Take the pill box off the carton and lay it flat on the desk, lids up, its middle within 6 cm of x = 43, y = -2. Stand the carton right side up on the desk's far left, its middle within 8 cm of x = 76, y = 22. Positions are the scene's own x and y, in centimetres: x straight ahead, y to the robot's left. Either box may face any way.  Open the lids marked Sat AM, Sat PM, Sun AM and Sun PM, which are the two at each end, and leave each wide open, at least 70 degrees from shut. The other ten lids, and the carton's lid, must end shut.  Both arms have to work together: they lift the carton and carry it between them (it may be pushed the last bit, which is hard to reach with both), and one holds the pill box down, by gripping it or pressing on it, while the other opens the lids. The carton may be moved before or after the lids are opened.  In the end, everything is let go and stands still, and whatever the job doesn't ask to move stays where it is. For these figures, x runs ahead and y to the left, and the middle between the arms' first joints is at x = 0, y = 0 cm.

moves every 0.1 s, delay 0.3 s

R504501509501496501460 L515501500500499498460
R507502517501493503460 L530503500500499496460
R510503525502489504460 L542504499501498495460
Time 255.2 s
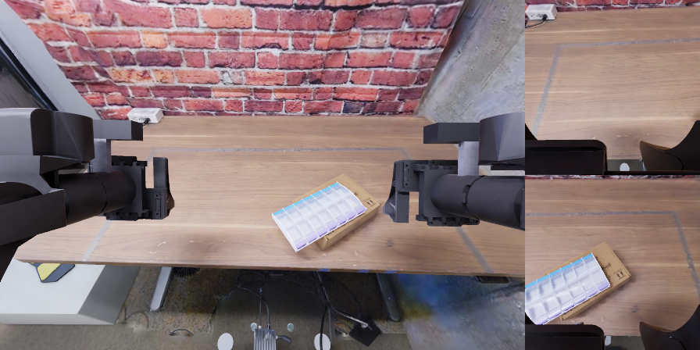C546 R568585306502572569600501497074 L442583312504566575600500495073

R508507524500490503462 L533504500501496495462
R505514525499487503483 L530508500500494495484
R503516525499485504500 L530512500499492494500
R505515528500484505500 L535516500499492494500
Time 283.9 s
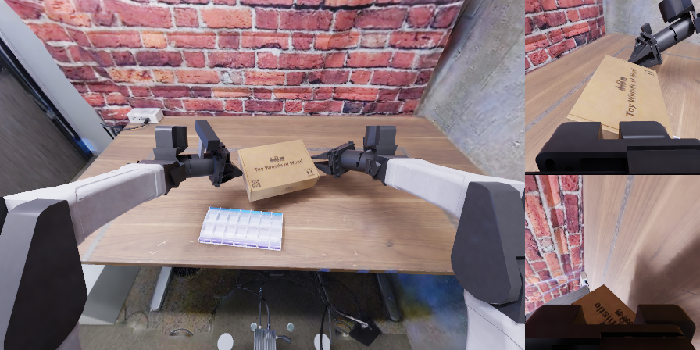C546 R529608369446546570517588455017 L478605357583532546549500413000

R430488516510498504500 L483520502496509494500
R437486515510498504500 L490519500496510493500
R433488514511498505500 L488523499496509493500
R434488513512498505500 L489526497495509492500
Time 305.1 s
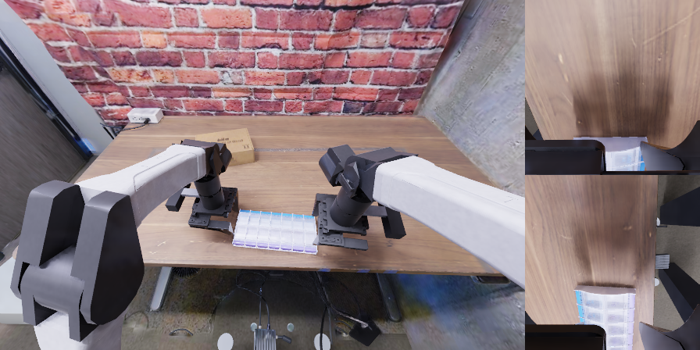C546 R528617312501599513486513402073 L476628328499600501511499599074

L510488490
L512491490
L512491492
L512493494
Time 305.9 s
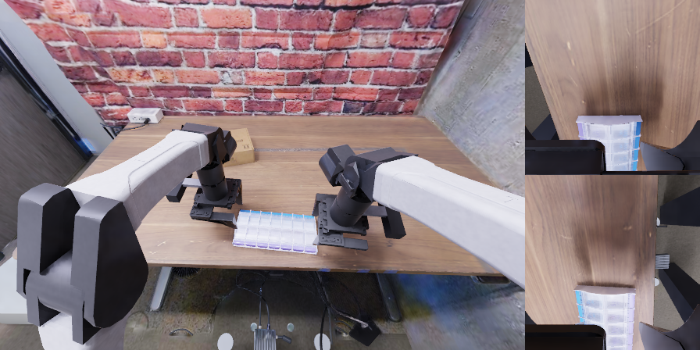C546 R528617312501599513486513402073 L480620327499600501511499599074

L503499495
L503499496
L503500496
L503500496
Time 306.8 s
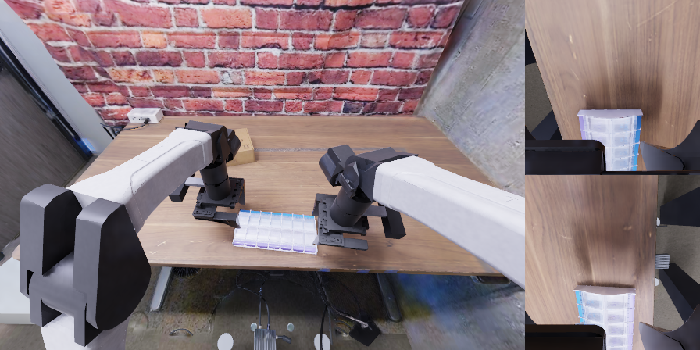C546 R528617312501599513486513402073 L482620326499600500511500599074

hold
R499505501 L514499498
R499510502500499500500 L529499496
R499511502 L531498496
R498513504501498500500 L537501496
R498512506 L536504496
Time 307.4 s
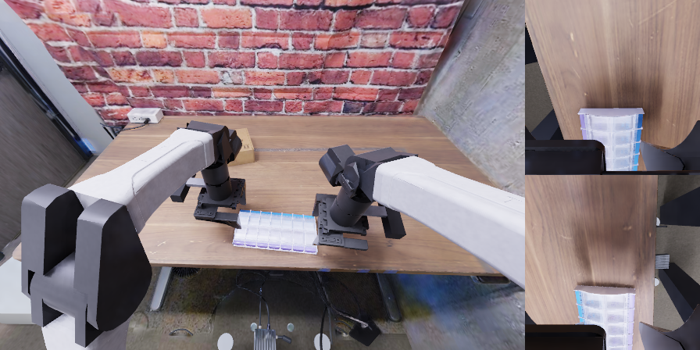C546 R528618312501599512486512402073 L484619325499600500511500599074

R498512507 L536506496498498500500
R498512507 L538505495
R498511507 L536508495
R499510507 L533510495498498501500
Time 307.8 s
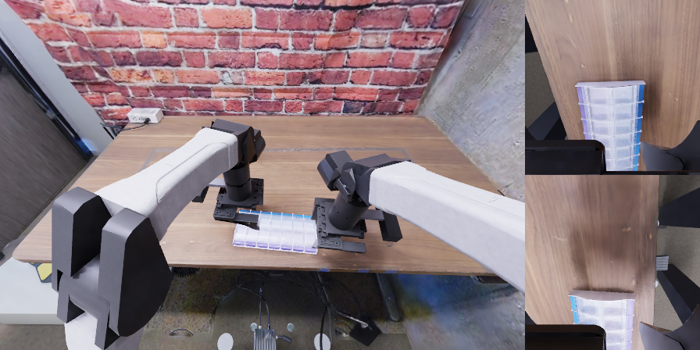C546 R528621312501599512487512402073 L497618324499600502513499599074

R499508506 L528517495498497501500
R499507505 L523520496498497501500
R499505504 L516519498
R500505504 L509518501
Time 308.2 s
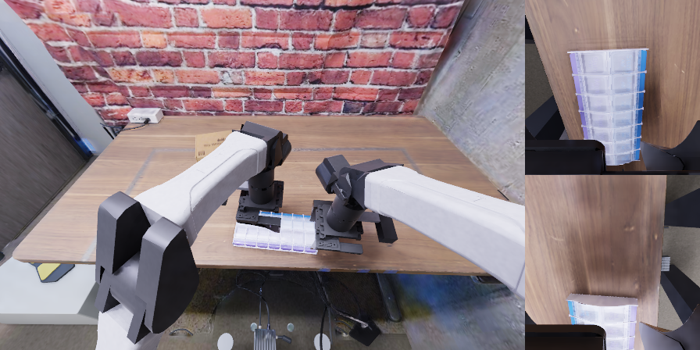C546 R528625313501599512487512402073 L509620322499600502513498599074

R500505504 L504517504
R500506503 L503517506
R500506503 L503520505
R500504503 L503520506
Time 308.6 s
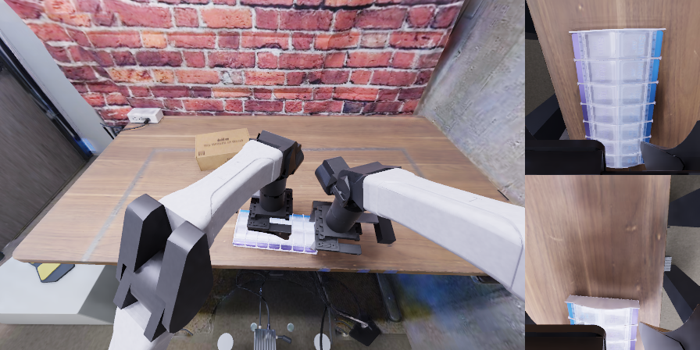C546 R528626313501599512487512402073 L513623320498600499511501599074

R500503504 L503521506
R499502504 L504517507
R500502503 L504518507
R500501503 L504518507
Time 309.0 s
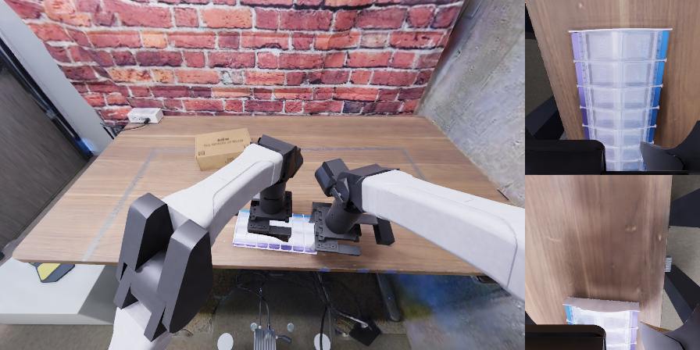C546 R528627313501599512487512402073 L512626319497600498511502599074

R500501502 L503518506
L503516505
L503513506
L503513505
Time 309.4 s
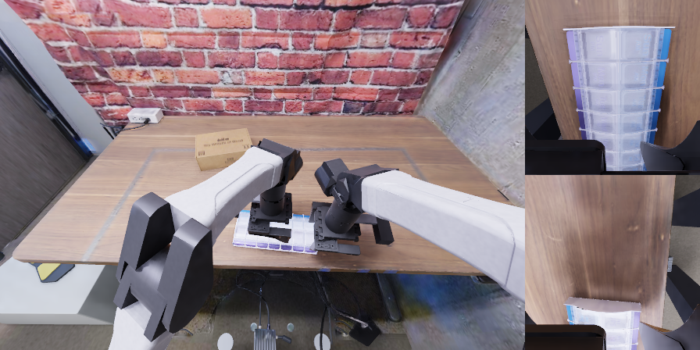C546 R528627314501599513487513402073 L512628320497600499511502599074

L502512505
L502512504
L502511504
L501508503
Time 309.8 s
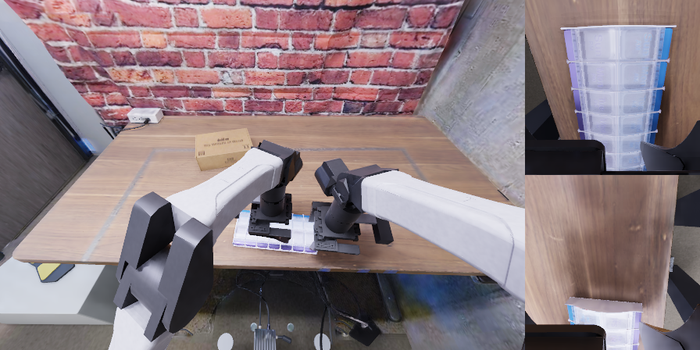C546 R528627314501599513488513402073 L513629320498600499511501599074

L501508502
L501507502
L500507502
R500504501 L497513498498501502500
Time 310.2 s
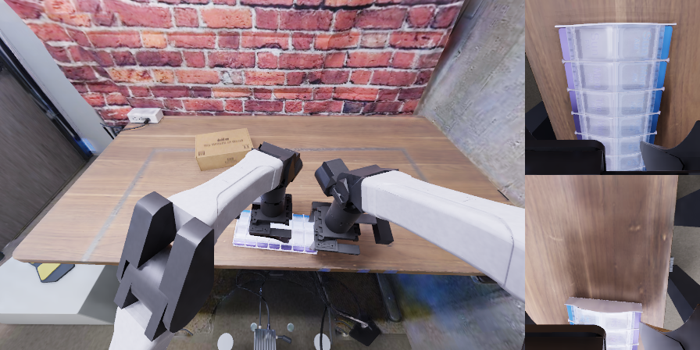C546 R528627314501599513488513402073 L513630321498600500511500599074

R500508502499500499500 L493520495496501504500
R500511502498500499500 L489526492495501506500
R501512501497500499500 L486532488493501508500
R501512500 L482538485491501510500
R500515499497499498500 L479544482489501512500
R500519498496499498500 L479543482489501512500
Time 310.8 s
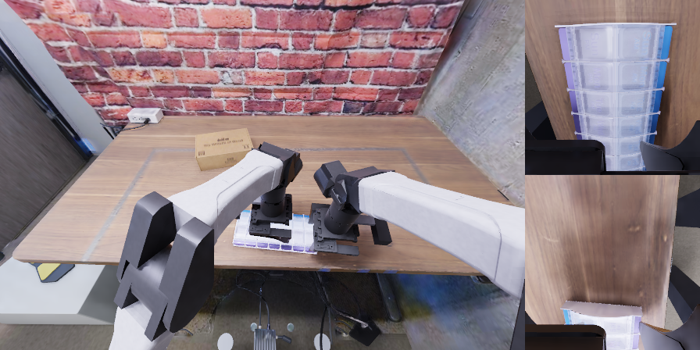C546 R528629314500599512487511401073 L513630321498600500511500599074

R501521498495499497500 L479543482489501512500
R501521503497500497500 L479543482489501512500
R500520508500500496500 L479543482489501512500
R501517515504501496500 L479543482489501512500
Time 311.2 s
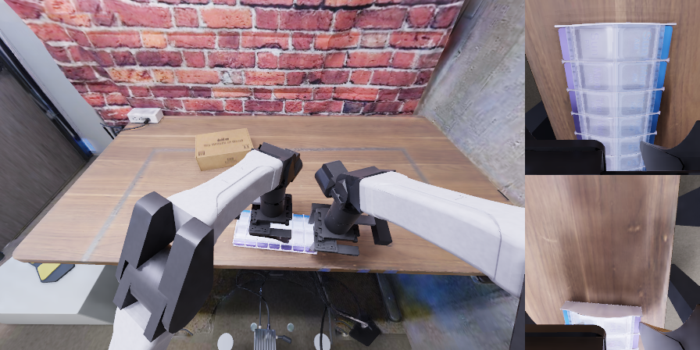C546 R528629314500599511488511401073 L513630321499600500511500599074

R502514522508501495500 L479543482489501512500
R503510525510501495500 L479543482489501512500
R503505528512501495500 L479543482489501512500
R503501528513502495500 L479543482489501512500
R503497528514502495500 L479543482489501512500
R503493528515502495500 L479543482489501512500
